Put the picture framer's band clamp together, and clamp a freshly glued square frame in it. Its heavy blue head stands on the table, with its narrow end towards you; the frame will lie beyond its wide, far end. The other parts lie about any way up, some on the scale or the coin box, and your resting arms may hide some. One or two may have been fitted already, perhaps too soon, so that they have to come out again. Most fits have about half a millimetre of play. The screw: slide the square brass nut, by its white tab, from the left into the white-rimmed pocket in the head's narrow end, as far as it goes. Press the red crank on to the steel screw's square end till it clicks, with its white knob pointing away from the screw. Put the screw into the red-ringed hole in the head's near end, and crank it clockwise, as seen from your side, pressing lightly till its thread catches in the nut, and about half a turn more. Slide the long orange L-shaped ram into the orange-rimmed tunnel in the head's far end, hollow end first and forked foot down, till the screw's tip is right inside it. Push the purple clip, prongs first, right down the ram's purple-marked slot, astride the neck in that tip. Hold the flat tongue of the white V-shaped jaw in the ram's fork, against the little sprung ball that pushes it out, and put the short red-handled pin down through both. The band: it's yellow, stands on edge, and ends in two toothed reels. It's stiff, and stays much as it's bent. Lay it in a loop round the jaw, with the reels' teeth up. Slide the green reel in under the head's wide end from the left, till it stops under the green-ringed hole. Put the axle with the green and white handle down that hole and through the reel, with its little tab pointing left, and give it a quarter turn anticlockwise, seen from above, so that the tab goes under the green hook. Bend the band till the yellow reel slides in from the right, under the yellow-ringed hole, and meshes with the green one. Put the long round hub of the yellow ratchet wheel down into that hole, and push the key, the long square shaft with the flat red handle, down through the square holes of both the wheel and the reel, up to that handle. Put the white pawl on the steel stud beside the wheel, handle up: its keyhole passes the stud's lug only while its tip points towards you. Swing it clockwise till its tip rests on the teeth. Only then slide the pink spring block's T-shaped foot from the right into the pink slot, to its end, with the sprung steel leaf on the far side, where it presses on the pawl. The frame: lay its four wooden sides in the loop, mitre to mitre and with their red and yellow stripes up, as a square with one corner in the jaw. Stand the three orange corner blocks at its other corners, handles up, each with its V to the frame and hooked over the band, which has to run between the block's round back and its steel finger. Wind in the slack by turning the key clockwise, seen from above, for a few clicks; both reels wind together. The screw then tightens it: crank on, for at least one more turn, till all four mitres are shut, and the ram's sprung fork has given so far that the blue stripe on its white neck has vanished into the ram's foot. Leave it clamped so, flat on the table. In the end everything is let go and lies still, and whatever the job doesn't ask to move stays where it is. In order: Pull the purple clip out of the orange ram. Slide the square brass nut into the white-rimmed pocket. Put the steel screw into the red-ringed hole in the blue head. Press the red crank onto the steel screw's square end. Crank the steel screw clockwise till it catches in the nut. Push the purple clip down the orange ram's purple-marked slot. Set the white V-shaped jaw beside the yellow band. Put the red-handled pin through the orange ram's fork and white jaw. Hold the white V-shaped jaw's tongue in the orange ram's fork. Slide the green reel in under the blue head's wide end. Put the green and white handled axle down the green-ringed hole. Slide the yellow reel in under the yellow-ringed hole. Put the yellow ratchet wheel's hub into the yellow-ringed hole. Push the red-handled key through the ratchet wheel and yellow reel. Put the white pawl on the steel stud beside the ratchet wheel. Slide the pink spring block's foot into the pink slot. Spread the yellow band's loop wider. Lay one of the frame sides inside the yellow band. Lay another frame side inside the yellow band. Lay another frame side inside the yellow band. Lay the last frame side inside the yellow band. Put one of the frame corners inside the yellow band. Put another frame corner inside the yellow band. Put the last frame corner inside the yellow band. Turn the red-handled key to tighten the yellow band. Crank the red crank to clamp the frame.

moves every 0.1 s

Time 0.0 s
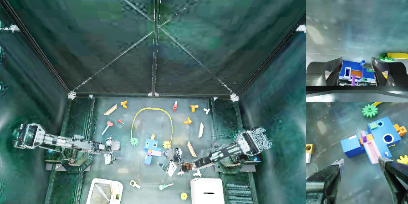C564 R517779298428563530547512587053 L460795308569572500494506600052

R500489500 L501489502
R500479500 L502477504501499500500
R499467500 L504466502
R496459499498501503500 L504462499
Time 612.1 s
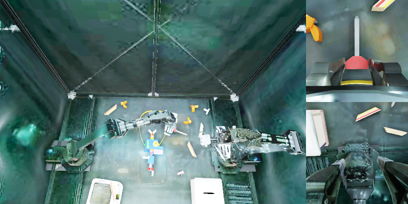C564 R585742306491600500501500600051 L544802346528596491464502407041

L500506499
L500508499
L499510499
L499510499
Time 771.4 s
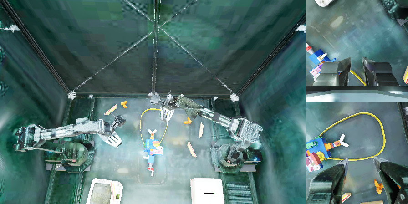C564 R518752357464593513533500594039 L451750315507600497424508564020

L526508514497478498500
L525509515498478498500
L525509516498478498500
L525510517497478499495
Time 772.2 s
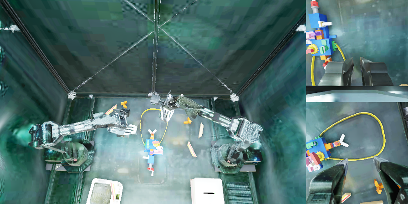C564 R518752357464593513533500594039 L469762325509599495401509511010

L521512520497478498500
L520512521497478498500
L520512522498477499500
R500508502497505498489 L519512523498477499500
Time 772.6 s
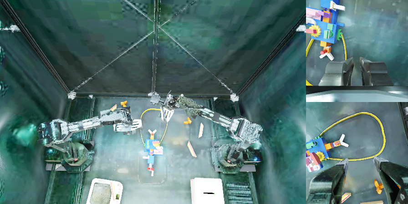C564 R518752357464593513533500594039 L475767331509599494401508486010

R500517503494510496489 L518513523498478499500
R500526504491514495487 L517514524498478498500
R499528505490517495492 L516514524498478498500
R500529506490519494491 L516514525497477498500
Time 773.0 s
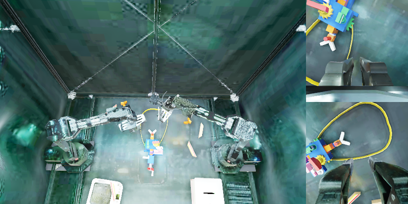C564 R518760358471595508546506588022 L480775338510599494409507460010

R501529507490519494494 L515514525498477498500
R502529505490519493492 L514515525498478498500
R502529505491519493494 L513515526498478498500
R503528505492519493494 L512515526498478498500
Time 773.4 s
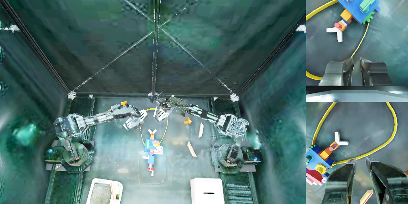C564 R519773359483598501569512571011 L485784346512599493425504434010

R503528505492519493500 L511515527498477498500
R505528505492519493500 L510516527498478498500
R505527505492519492500 L509516527498478498500
R505527504493519492500 L508516527498478499500
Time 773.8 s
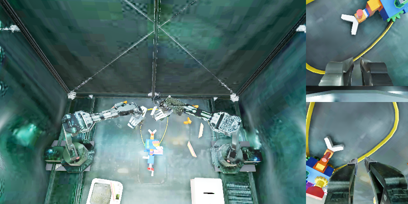C564 R521785360492599493585511552008 L488793354513599493446501416010

R506525503494518492500 L507514525498479499500
R503516502496512495500 L505507519499485498500
R503513503497510495500 L504503515499489498500
R503513503497510496500 L503500513500491498500
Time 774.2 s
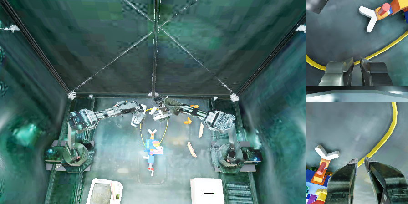C564 R523792360498599488593506537008 L490799360513599493461499408010

R504512502497510496500 L503500512500492498500
R504509503498509496500 L503498511500493498500
R502505503499506497500 L502494509501495498500
R501504502499504498500 L502492507501497497500
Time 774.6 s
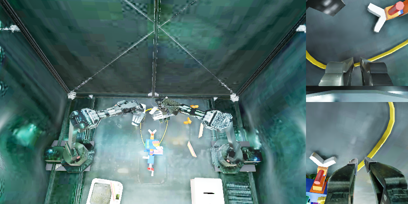C564 R524796359501599485596503529008 L490801362513599493467498406010

R501504503499505498500 L502491505501498497500
R502505503499506498500 L501491504
R502505502499506498500 L500491504
R502504502499506498500 L500491503
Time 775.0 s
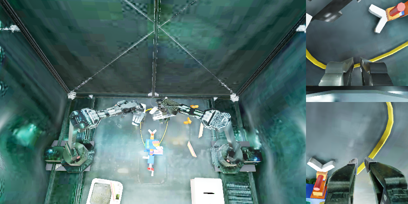C564 R525798360503599483597501523008 L490801362514599494467499405010

R502502502500504498500 L500491503
R501500502 L500491503
R500498503 L501491503
R500497503 L501491503
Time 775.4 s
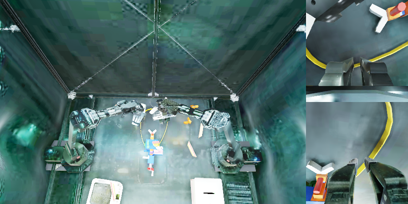C564 R525800359504598483598500520008 L490801362514599494468498405010

R500497503 L501491503
R500497503 L501491503
R500497503 L501491503
R500498502 L501491502
R500498502 L501492502
L501495500
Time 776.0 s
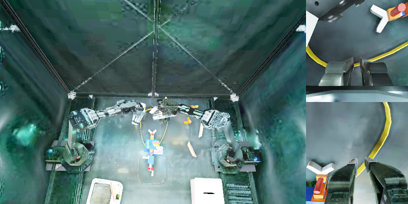C564 R525799360504598483598499520008 L490800363515599494468499405010

L501496500
L500496500
L500496500
L500497500
L500497500
L500497500
L500497500
hold
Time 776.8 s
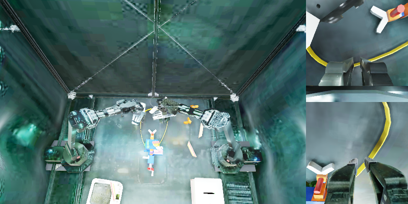C564 R525799360504598483598499520008 L490799363516599495468500405010

hold
hold
R500505500 L500507500
R500510500 L500514500
R500515500 L499520499
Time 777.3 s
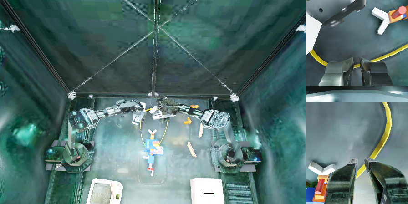C564 R525799360503599484598500520008 L491799363517598495469501405010

R502519498 L497526498
R503516497 L496522498
R505516496 L492518497499501503500
R505516496 L488516497
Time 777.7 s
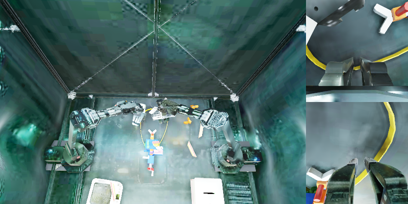C564 R524803361503599484598500519008 L491803363518598496469501405010

R505516496 L487515497
R507513496 L488511498
R509510496 L489508498
R510508496 L489506497
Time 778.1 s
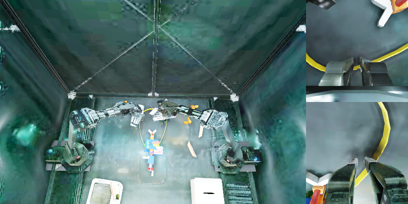C564 R526806360503599484598500519008 L487806363516599495469500405010

R510506496 L488504498
R509504497 L490503498
R506502497 L492504499
R504500499 L494505499
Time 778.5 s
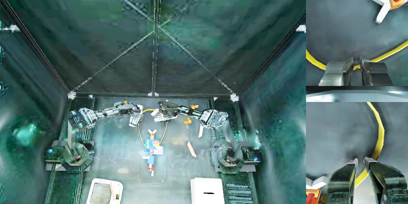C564 R527808360504599483598499519008 L486806362516599495469501405010

R503499499 L495504499
R503499499 L495504499
R503499499 L495504499
R503498499 L496504499
R503499499 L496505499
R503498499 L496504500
R502498499 L496504500
R502498499 L496504500
R502498499 L497504499
R502498499 L497504499
R502498499 L497504499
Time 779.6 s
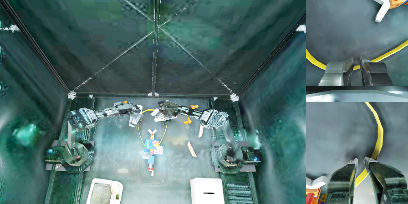C564 R528807360504599483598499519008 L485806362516599495469501405010

R502499499 L497504499
R502499499 L497504499
R502499499 L497504499
R502499499 L500492500
R502499499 L502480500
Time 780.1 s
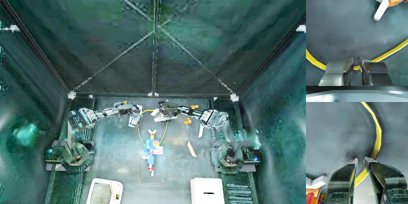C564 R528807360504599483598499519008 L485807362515599494468500405010

R502499499 L504469497500503500500
R502500499 L507462494502506498500
L507461487503513497500
L506462481504519497500
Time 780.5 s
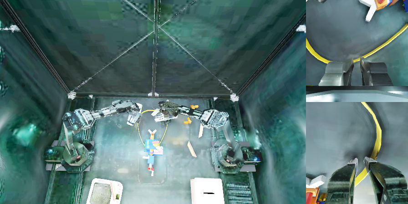C564 R528807359504598483598499519008 L483798361514599493463499407010

L504464476504522498500
L503466474504522498500
R497489500 L500468475504522498500
R496478501 L499470475504522498500
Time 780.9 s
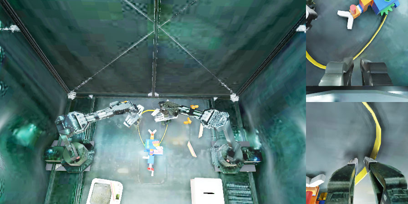C564 R528806359505598483598499520008 L483785353514599494437504422010

R493468501501497502500 L496473474503522499500
R490463502502495504500 L494475473504522499500
R488463502503490507509 L492476473503522499500
R487464502505485508509 L492476474504522499500
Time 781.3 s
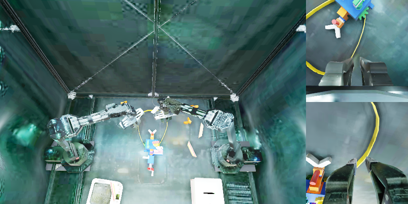C564 R527794360501599485596503527013 L480777345513599494419507441010

R487465500506483509511 L491477475503522499500
R486467499507482509507 L490479475503523499500
R486468497507481510509 L489480476503523500500
R486469497508481510506 L489480476504522500500
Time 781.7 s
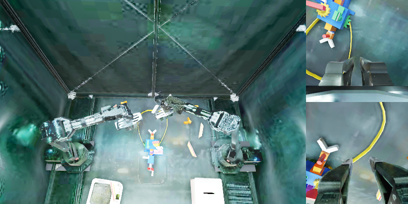C564 R524783361493599491587510548026 L476770338512599494407509465010

R488470497508481509507 L488481476504522499500
R489471496508482509505 L487482476503522499500
R490473496509482508507 L486483478503522500500
R490473495509481508505 L485483478503522500500
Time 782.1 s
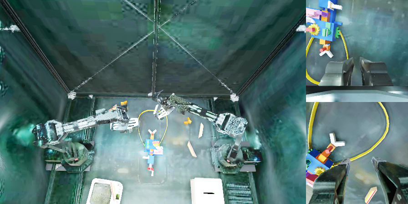C564 R521773361483599499573513567034 L470763331511599494401511491010

R492474494509481507507 L485484479504522500500
R492475493509482507505 L484485479503522500500
R492475493509482506500 L483486480503522500500
R493474493509482506500 L483486481503522500500
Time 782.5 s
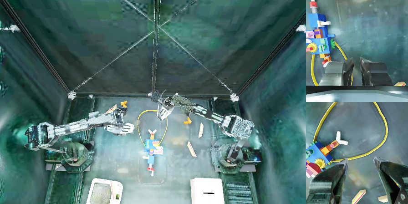C564 R520763360475597506556509583039 L464757325510599495402511518010

R493474493510482506500 L482487481503522500500
R494473493510482506500 L482488482503522500500
R494478492509484505500 L482489483504522500500
R495481493508487504500 L482490484503522500500
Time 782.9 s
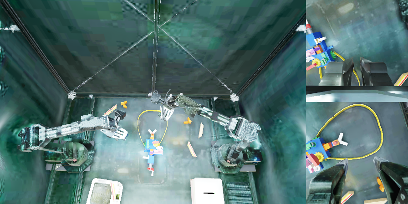C564 R519753359467594512537502593039 L457752320510599496410511543010

R495490494505492503500 L481490485503523500500
R495497495502496501500 L480491486503522501500
R495502496 L480491486503522501500
R496504496 L480492486503522501500
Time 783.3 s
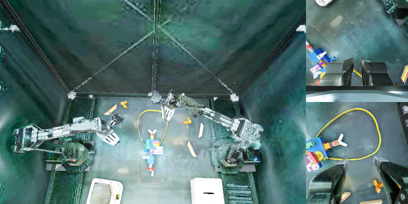C564 R519751358465593513534499594039 L449748315509600497425509566010

R496504496 L480493487503522500500
R495503496 L480494488503522500500
R495503496 L479494489503522501500
R495503496 L479494490503522501500
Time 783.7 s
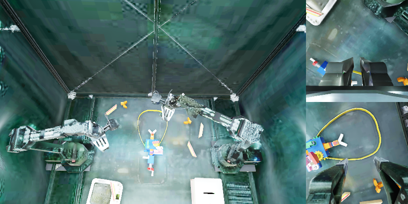C564 R519751358465593513534499594039 L440745312510600498445507583010

R495503496 L479495491503522501500
R495503496 L480496492504522501500
R496503497 L480497493504522502500
R497503499 L481497493503521502500
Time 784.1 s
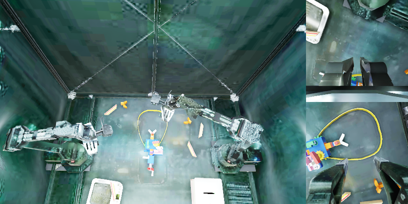C564 R518751357465593513533499595039 L432743310509600500469503595010

R497503500 L488499495502515502500
R498503501 L490499496502512502500
R498502501 L491500496502512502500
R498503501 L492500496501512502500
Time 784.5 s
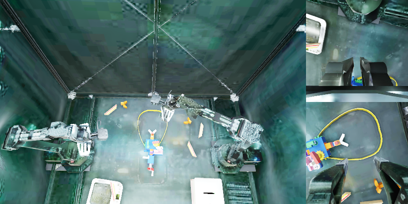C564 R518751357465593513532499595039 L427742309509600500482501598010

R498502501 L494500497501510502500
R498502501 L498501497501506502500
R498502501 L499501497501506502500
R498502501 L498501497501508502500
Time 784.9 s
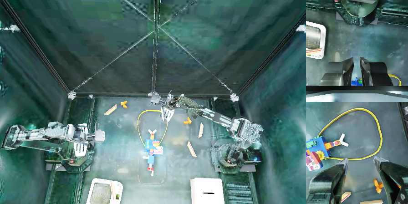C564 R518751357465593513532499595039 L424741308509600501490500600010

R498502501 L496501497501509502500
R498502501 L496501497501508502500
R498502501 L499502498501506502500
R498502501 L502502498500503502500
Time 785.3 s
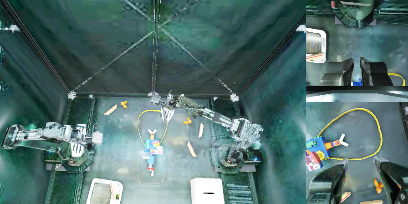C564 R518751357465593513532499595039 L422741308510600501499499600010

R498502501 L504502498
R498501500 L504501498
L504501498
L505501498
L505501498
L505501498
L505501498
L505501498
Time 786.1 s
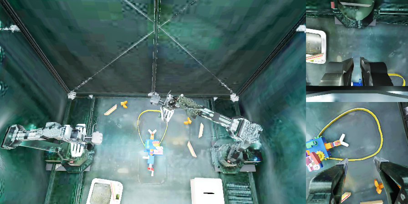C564 R518752357465593513532499595039 L421741308509600501499499600010

L505501498
L505501498
L504501499
L502500499
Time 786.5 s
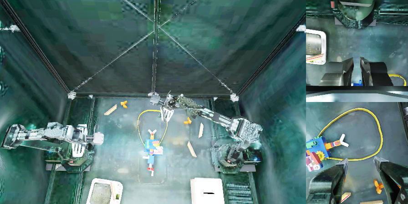C564 R518752357465593513532499595039 L422742308507600501500499600010

hold
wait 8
R496512509500505500486
R491523516500510500486
R489531521501512500483
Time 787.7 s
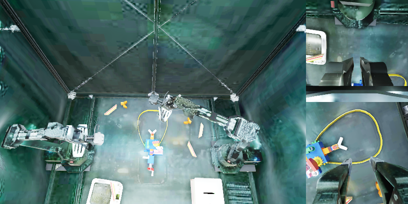C564 R515756360466593515539500592025 L422742308508600501500499600010

R490534523501513500490
R493532521501512500495
R494533521502511500492
R495536522502511499492
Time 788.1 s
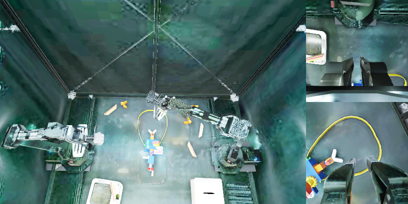C564 R511767366467592521552499586012 L422742308508600501500499600010

R497535521501511499500
R498536520501511500500
R498535521501511501500
R499535520501510501500
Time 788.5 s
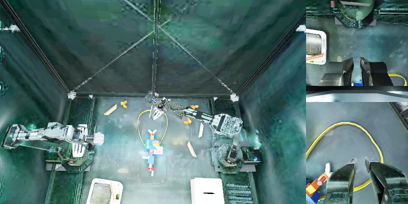C564 R508780372469592526562499578010 L422742308508600501500499600010

R500534518501510500500
R502531516501509500500
R502528513501507501500
R503522512501506501500
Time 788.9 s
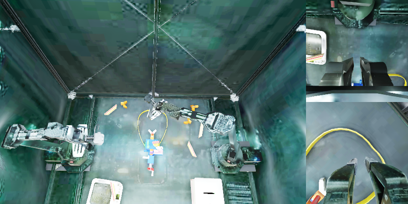C564 R506790376471591529569499572010 L422742308508600501500499600010

R504514509501504500500
R505512508500504500500
R505511507500504500500
R505510507500504500500
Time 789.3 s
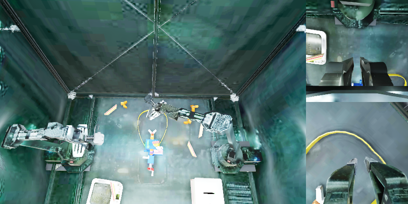C564 R506795377471591530572500569010 L422742308508600501500499600010

R506509507500503500500
R505508507
R505508507501503500500
R506509507500503500500
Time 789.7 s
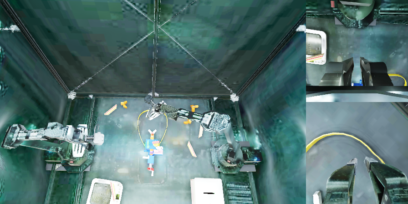C564 R506798379471591531574500568010 L422742308508600501500499600010

R505506506
R506503505
R506500504
R506500504
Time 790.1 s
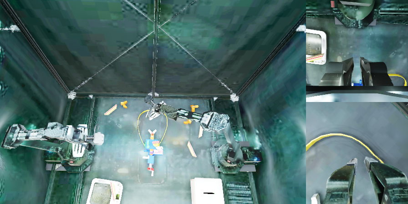C564 R506799379471591531574500567010 L422742308508600501500499600010

R506500504
R506500504
R506500503
R506500503
R506500503
R506500503
R506500503
R506500503
R506499504
R503498502
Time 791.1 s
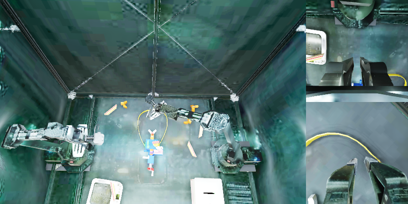C564 R507800380472591531574500567010 L422742308508600501500499600010

R501497501
R500496500
R500496500
R500497500
R499497500
R499496500
R499497500
R499497500
R499497500
R499504500
R499511500
